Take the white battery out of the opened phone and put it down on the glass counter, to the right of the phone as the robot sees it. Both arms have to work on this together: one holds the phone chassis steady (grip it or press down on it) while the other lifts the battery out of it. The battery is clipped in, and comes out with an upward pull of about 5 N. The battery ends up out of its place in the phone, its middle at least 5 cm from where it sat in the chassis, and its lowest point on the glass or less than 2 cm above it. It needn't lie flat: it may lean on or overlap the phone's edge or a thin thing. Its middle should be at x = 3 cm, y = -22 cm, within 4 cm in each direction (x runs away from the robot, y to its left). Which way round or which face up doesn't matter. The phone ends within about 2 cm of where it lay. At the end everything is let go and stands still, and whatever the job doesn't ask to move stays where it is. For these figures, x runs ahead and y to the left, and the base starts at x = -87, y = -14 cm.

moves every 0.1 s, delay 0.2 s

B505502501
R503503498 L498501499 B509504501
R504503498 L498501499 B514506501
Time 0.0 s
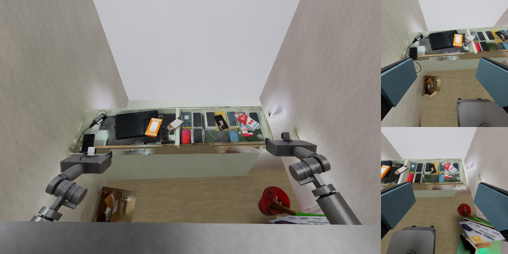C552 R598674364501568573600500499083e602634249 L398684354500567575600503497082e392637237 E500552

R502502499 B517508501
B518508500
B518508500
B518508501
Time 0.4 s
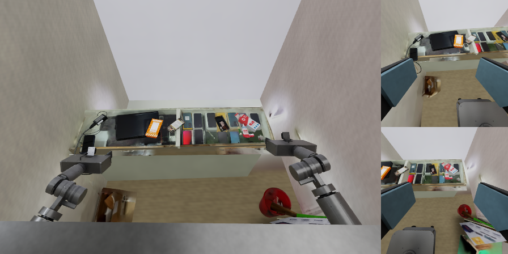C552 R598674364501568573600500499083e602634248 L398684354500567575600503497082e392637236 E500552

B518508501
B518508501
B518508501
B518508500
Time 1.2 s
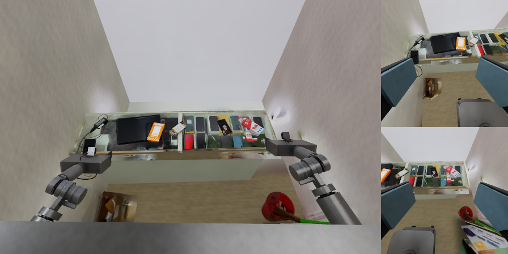C552 R598674364501568573600500499083e602634249 L398684354500567575600503497082e392637236 E500552

B518508501
B518508500
B517508500
B517508501
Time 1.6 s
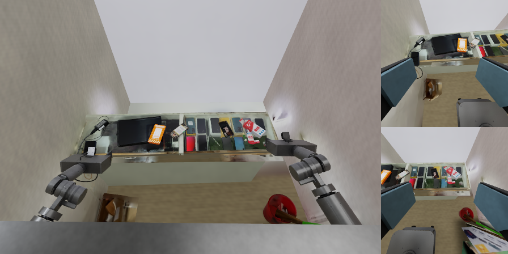C552 R598674364501568573600500499083e602634248 L398684354500567575600503497082e392637236 E500552

B518508501
B518508501
B518508501
B518508500
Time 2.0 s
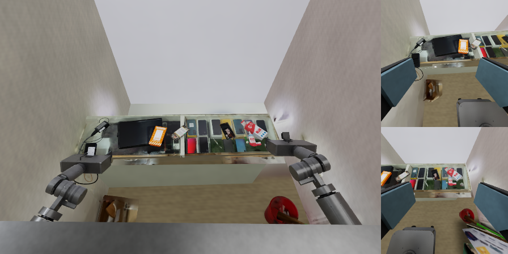C552 R598674364501568573600500499083e602634248 L398684354500567575600503497082e392637236 E500552

B518508500
B518508501
B518509501
B518509501
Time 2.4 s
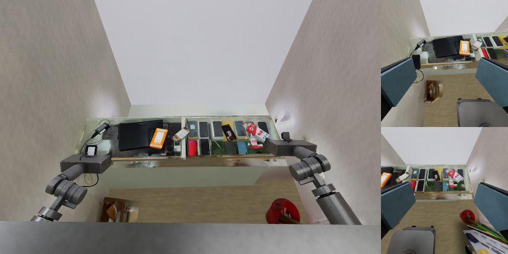C552 R598674364501568573600500499083e602634249 L398684354500567575600503497082e392637236 E500552

B518509500
B518508500
B518508501
B518508501
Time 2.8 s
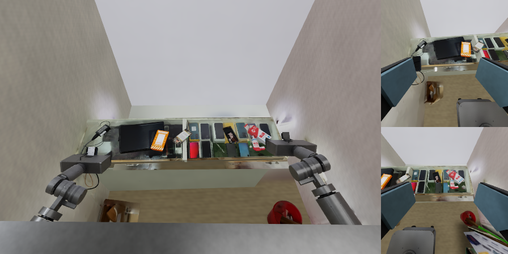C552 R598674364501568573600500499083e602634249 L398684354500567575600503497082e392637236 E500552

B518508501
B518508501
B518508500
B518508500
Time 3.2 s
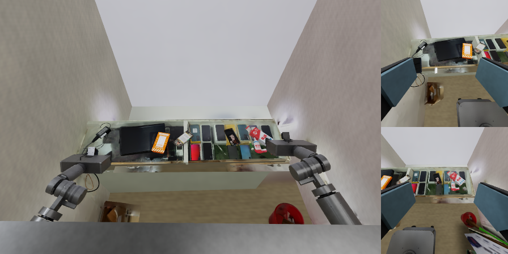C552 R598674364501568573600500499083e602634248 L398684354500567575600503497082e392637236 E500552

B518508501
B518508501
B518508501
B518508500
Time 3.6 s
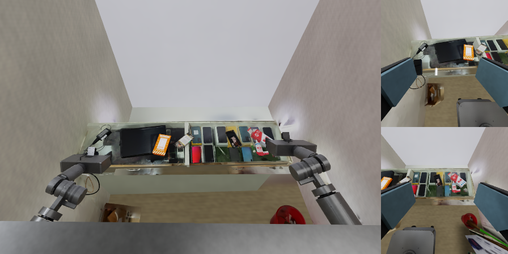C552 R598674364501568573600500499083e602634248 L398684354500567575600503497082e392637236 E500552

B518509500
B518509501
B518509501
B518508501
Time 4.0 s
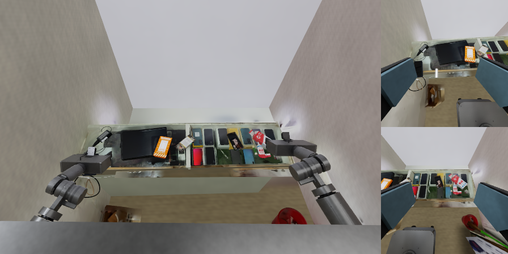C552 R598674364501568573600500499083e602634249 L398684354500567575600503497082e392637236 E500552

B518508501
B517508500
B517508500
B518508501
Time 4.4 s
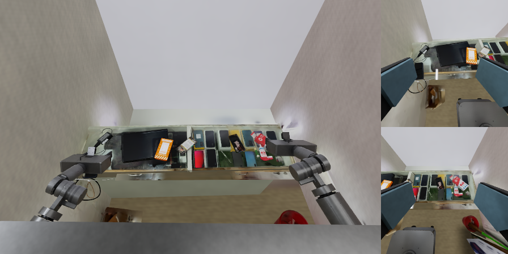C552 R598674364501568573600500499083e602634248 L398684354500567575600503497082e392637236 E500552

B518508501
B518508500
B518508500
B518508501
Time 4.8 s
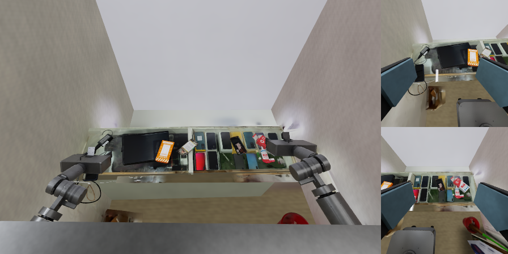C552 R598674364501568573600500499083e602634248 L398684354500567575600503497082e392637236 E500552

B518508501
B518508501
B518509501
B518509500
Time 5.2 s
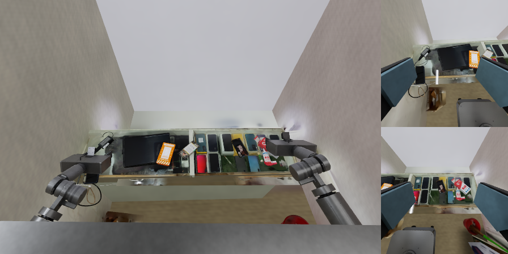C552 R598674364501568573600500499083e602634248 L398684354500567575600503497082e392637236 E500552

B518509500
B518508501
B518508501
B518508501
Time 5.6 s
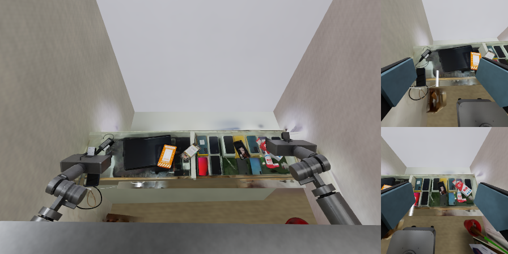C552 R598674364501568573600500499083e602634249 L398684354500567575600503497082e392637236 E500552

B518508501
B518508500
B518508500
B518508501
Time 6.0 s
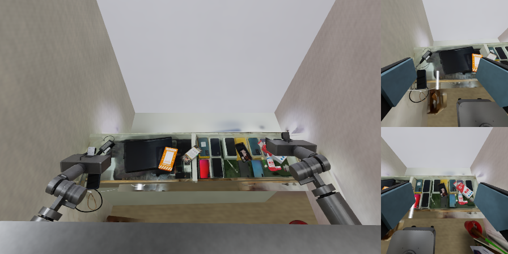C552 R598674364501568573600500499083e602634249 L398684354500567575600503497082e392637236 E500552

B518508501
B518508501
B518508500
B518509500
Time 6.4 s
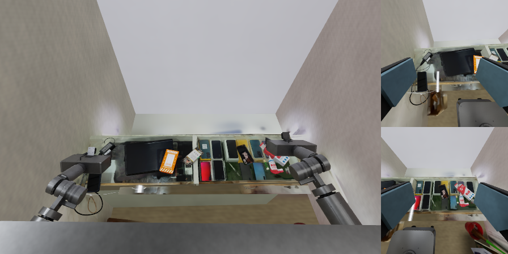C552 R598674364501568573600500499083e602634248 L398684354500567575600503497082e392637236 E500552

B518509501
B518509501
B518508501
B518508500
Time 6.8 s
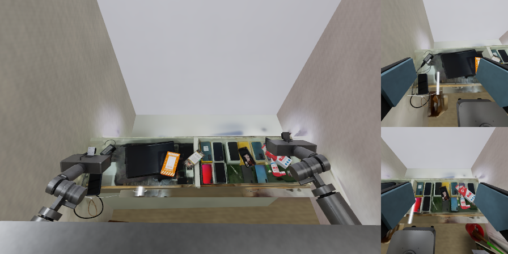C552 R598674364501568573600500499083e602634248 L398684354500567575600503497082e392637236 E500552

B518508500
B517508501
B518508501
B518508500
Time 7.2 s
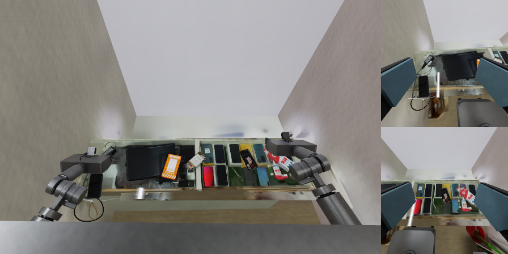C552 R598674364501568573600500499083e602634248 L398684354500567575600503497082e392637236 E500552

B518508500
B518508501
B518508501
B518508501
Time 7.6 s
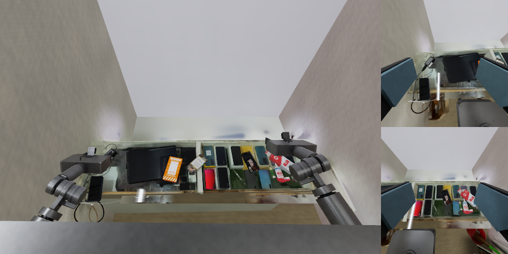C552 R598674364501568573600500499083e602634249 L398684354500567575600503497082e392637236 E500552

B518508501
B518509501
B518509501
B518509500
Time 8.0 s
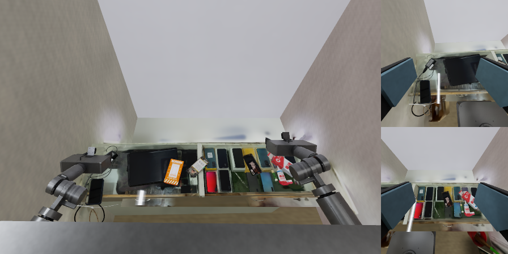C552 R598674364501568573600500499083e602634248 L398684354500567575600503497082e392637236 E500552

B518508500
B518508501
B518508501
B518508501
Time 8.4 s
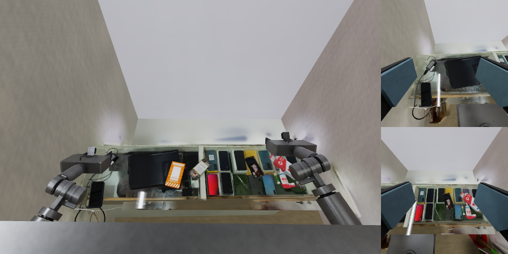C552 R598674364501568573600500499083e602634249 L398684354500567575600503497082e392637236 E500552

B518508500
B518508500
B517508501
B517508501
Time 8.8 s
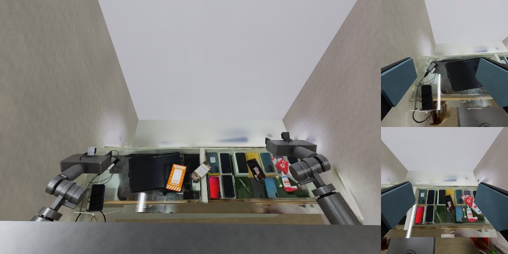C552 R598674364501568573600500499083e602634248 L398684354500567575600503497082e392637236 E500552

B518508501
B518508500
B518508500
B518509501
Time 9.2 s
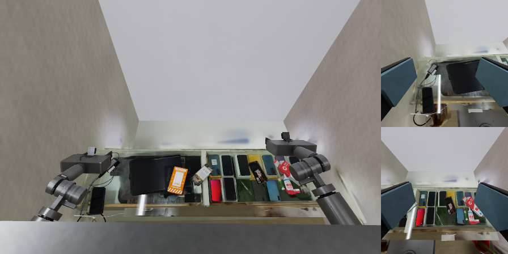C552 R598674364501568573600500499083e602634248 L398684354500567575600503497082e392637236 E500552

B518509501
B518508501
B518508500
B518508500
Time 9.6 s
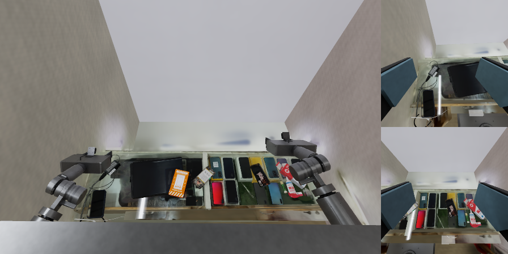C552 R598674364501568573600500499083e602634248 L398684354500567575600503497082e392637236 E500552

B518508501
B518508501
B518508501
B518508500
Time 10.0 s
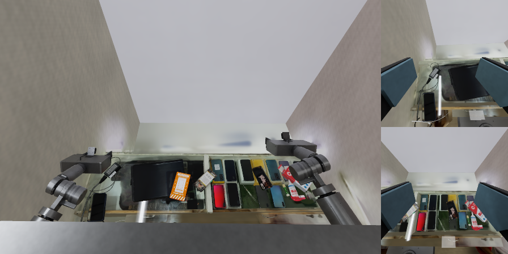C552 R598674364501568573600500499083e602634248 L398684354500567575600503497082e392637236 E500552

B518508500
B518509501
B518509501
B518509500
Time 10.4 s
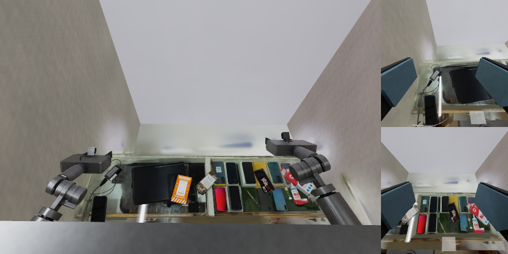C552 R598674364501568573600500499083e602634249 L398684354500567575600503497082e392637236 E500552

B518508501
B518508501
B518508500
B518508501
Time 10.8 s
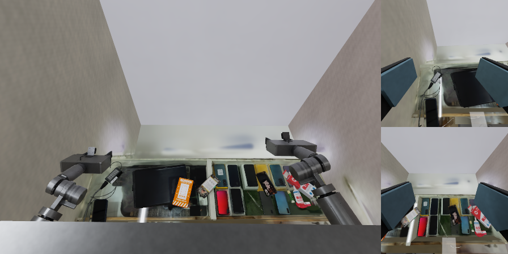C552 R598674364501568573600500499083e602634248 L398684354500567575600503497082e392637236 E500552

B518508501
B518508501
B518508500
B518508500
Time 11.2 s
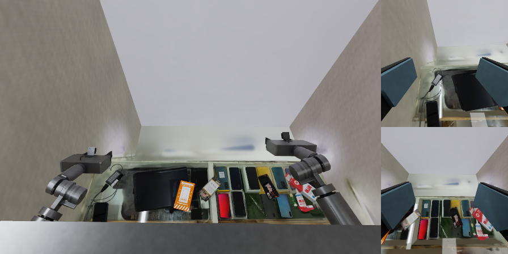C552 R598674364501568573600500499083e602634248 L398684354500567575600503497082e392637236 E500552

B513506500
B509504500
hold
hold
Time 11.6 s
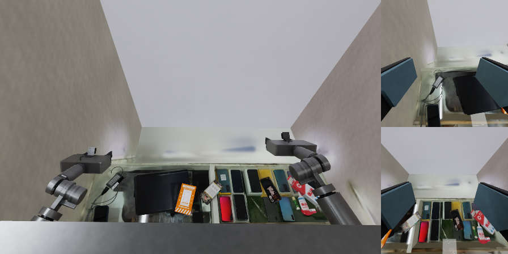C552 R598674364501568573600500499083e602634248 L398684354500567575600503497082e393637236 E500552

hold
hold
hold
R497500499499501500491 L506499499500502500460
R494500497498502501491 L512498498500503500460
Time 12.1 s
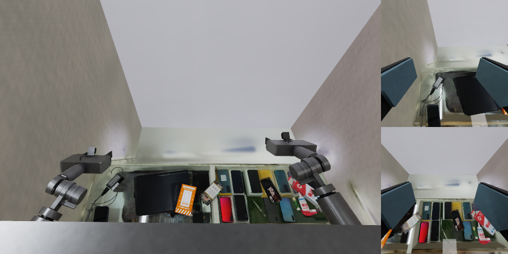C552 R598674364501568573600500499083e602634249 L398684354500567575600503497082e392637236 E500552

R487499495496504502500e502498507 L526497495499506500460
R480498493494506503500e498497511 L537495493499510500460
R475497491492507503500 L547493492499513500462
R471496490491509504500 L552493491499514500479
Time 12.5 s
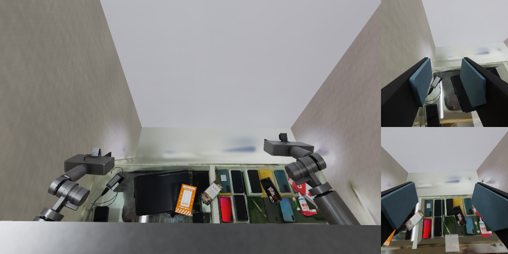C552 R593675361504574568600502493075e600634251 L408683352506567574599504488021e393637236 E500552

R468495490491509505500 L554492491499514500500
R469496490491509505500 L554492490499514500500
R469496490491509504500e480493519 L555492490499514500500
R468496490491509504500e484491520 L555492490499514501500
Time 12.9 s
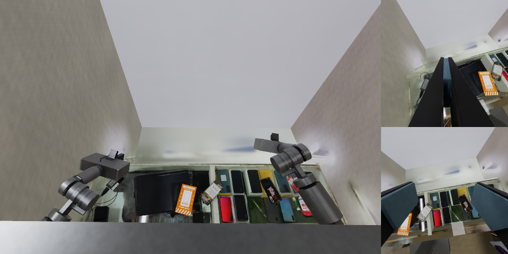C552 R582673357508583556597506478074e590632257 L430681347521569569594504467000e394638237 E500552

R470496490491509504500 L555492491499514500500
R469496490491509504500 L555491491499515500500
R469496490491509504500 L554491491499515500500
R469496490491509505500e488487520 L554491491499514500500
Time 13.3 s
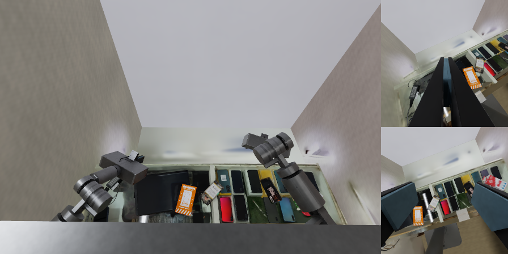C552 R569672352509590542593507463074e582628265 L454677343535570562585504448000e399638243 E500552

R469496490491509505500e492486521 L554492490499514500500
R470495490491508504500 L554491490499514500500
R470496490491509504500 L554491491499514500500
R469496490491509504500 L555491492499514500500
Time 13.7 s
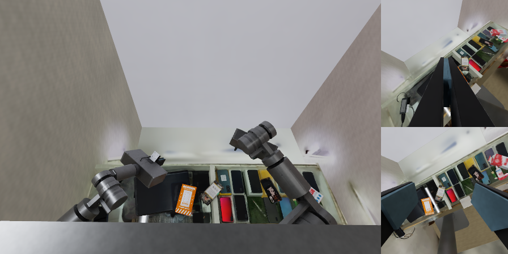C552 R557671347508596528586507450074e575623272 L477674338547571552572503431000e405637251 E500552

R469496489491509504500e490483519 L554491491499514500500e518491529
R469496489491509504500e494483520 L554490491500515500500e519489530
R475496491492508503500 L549491492500514501500
R475496492492507504500 L546492492499512500500
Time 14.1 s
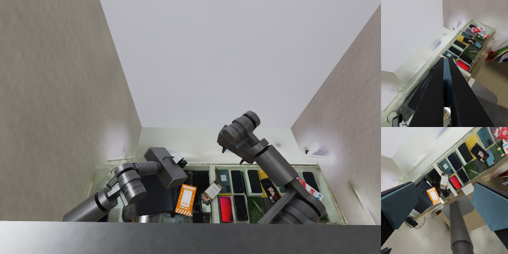C552 R542670342504599513578505437074e568616279 L499671333556573539556502417000e413633261 E500552

R480496493493506503500 L538493494499509500500
R485497495495505501500 L530494496500507500500
R490498497497503501500 L519496497500505500500
R495498499 L511498498500503500500
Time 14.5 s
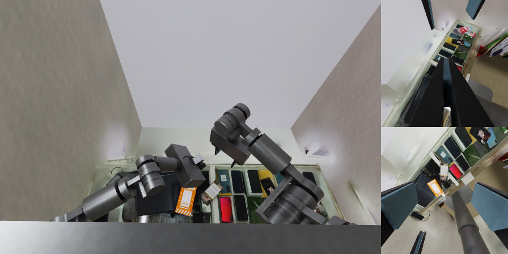C552 R534669338501600501571501429074e567610284 L516668330561573530543501410000e421629269 E500552

R498499500 L505499499
Re505498504
Re505498504
hold
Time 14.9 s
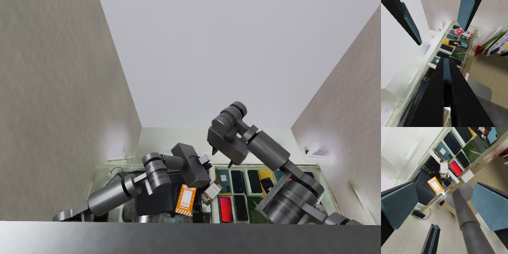C552 R532668337499600500571500429074e567609286 L518668329562573528541501409000e424628271 E500552

hold
R500507500e500507500 L501507500e500506501
R499515500e500513501 L500514500e500513501
R499518500e500518501 L500518500e500518501
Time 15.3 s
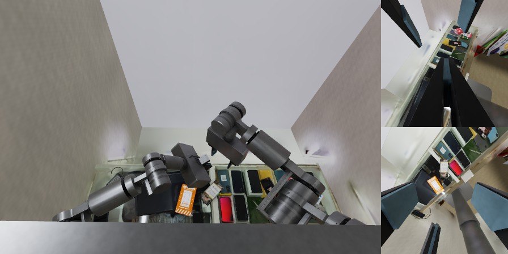C552 R532669338500600500571500429074e567609287 L519668329562573528541501409000e424628271 E500552

R500518500e500518500 L500519500e501518501
R500518500e500518500 L500519500e501518500
R500518500e500518500 L500518500e501518500
R500518500e500518500 L500518500e501518501
